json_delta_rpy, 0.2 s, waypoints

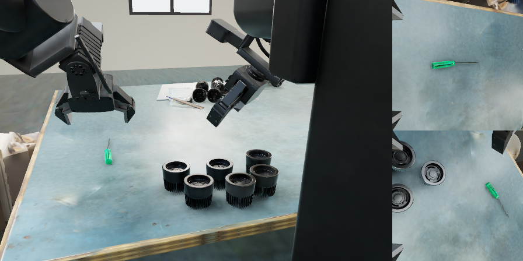R 201 27 153, 40 39 -83, 71 -71 0, 107. L 275 269 144, 61 -8 -79, -14 -99 -1, 107. Camera -419 270 371, 90 -28 -34, -29 -96 1

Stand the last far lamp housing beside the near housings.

{"done": true}
